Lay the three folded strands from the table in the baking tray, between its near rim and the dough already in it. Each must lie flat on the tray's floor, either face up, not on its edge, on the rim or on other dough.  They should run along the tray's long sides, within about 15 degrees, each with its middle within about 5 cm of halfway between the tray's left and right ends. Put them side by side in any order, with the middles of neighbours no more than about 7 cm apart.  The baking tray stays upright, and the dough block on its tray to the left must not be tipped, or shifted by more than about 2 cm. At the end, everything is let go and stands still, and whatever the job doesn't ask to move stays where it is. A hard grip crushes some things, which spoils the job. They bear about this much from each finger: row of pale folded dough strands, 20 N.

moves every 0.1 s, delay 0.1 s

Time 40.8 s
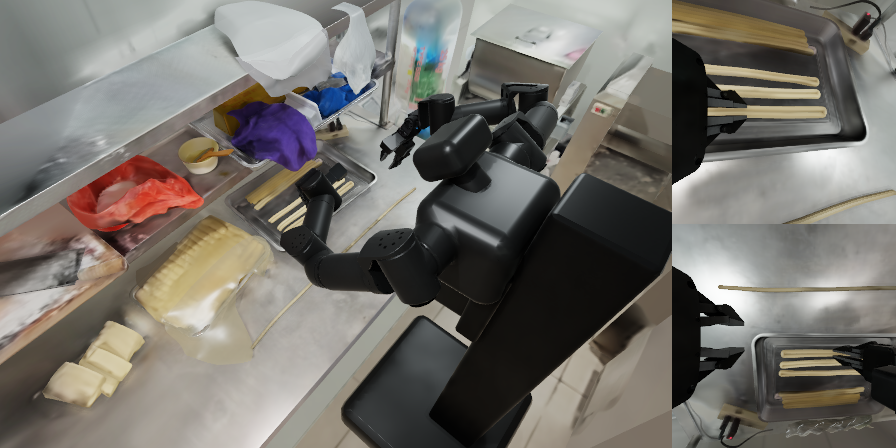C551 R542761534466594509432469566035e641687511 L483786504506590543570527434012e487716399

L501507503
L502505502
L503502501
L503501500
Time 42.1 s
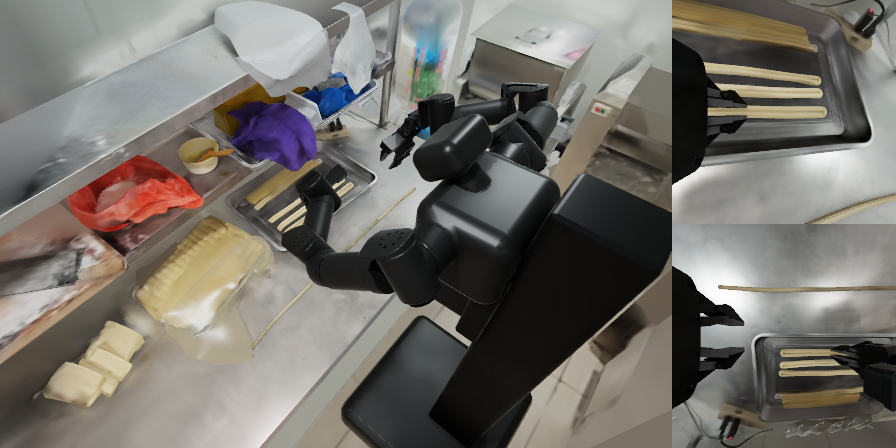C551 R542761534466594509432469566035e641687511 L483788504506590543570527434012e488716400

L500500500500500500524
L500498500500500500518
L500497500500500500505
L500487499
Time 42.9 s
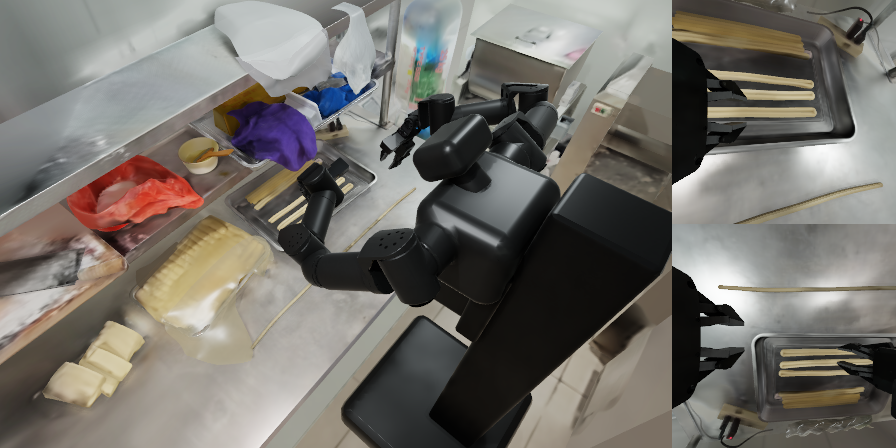C551 R542761534466594509432469566035e641687511 L485777503506591542570526433035e484713398

L501457500e484480499
L498477499
L498492500
L498500499
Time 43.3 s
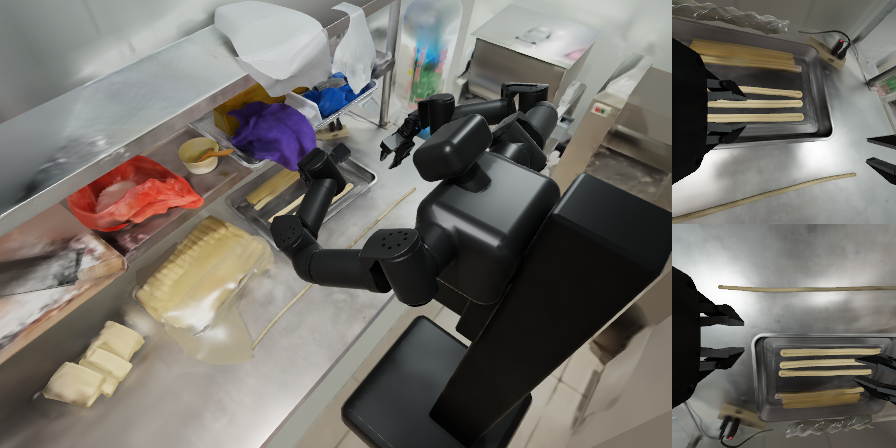C551 R542761534466594509432469566035e641687511 L486764503506590543569527434035e480708398

hold
hold
hold
hold
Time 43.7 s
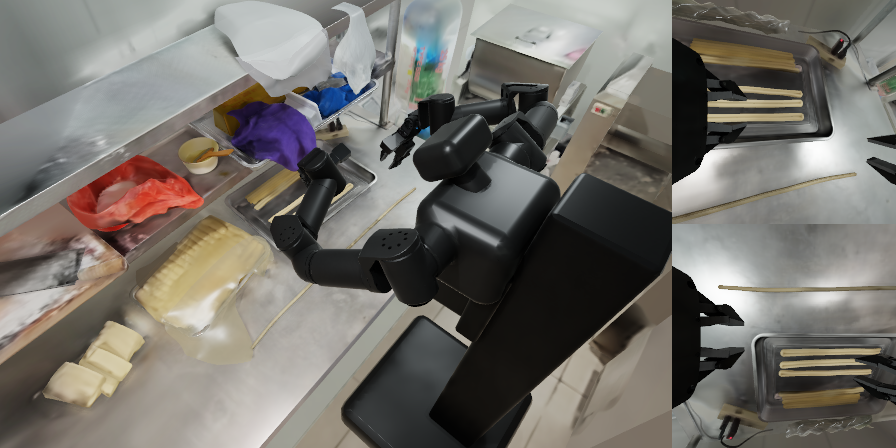C551 R542761534466594509432469566035e641687511 L485763503506590543569527433035e480708398

hold
hold
hold
hold
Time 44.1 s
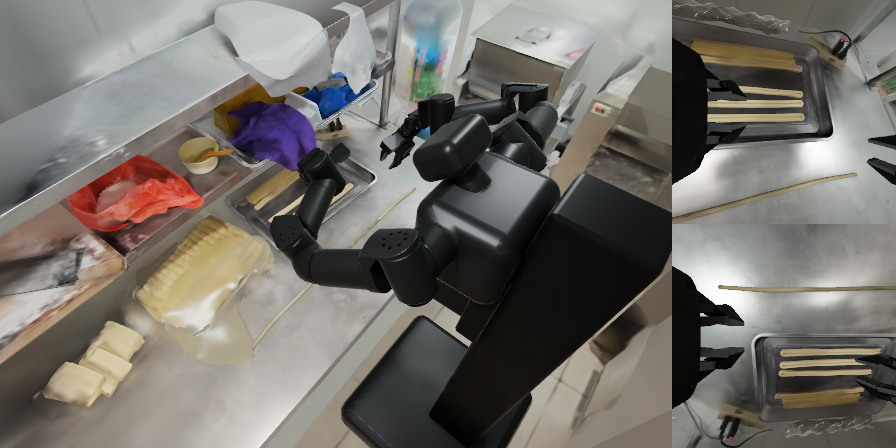C551 R542761534466594509432469566035e641687511 L485763503506590543570527434035e480708398

hold
hold
hold
hold
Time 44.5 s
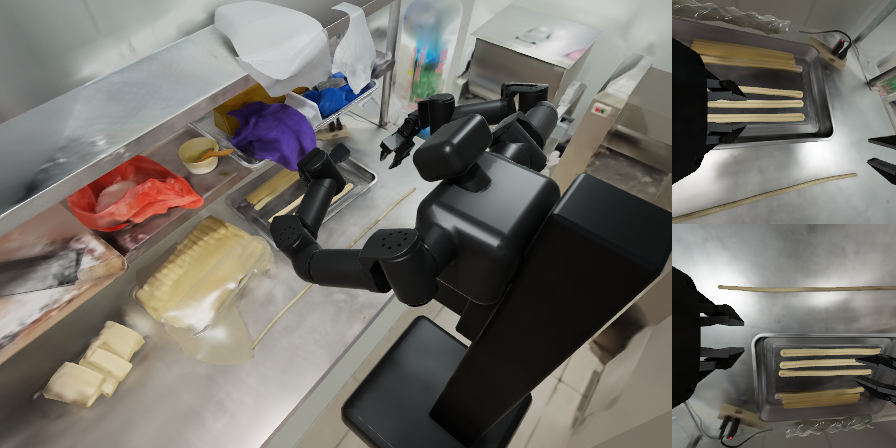C551 R542761534466594509432469566035e641687511 L485763503506590543570527434035e480708398

done
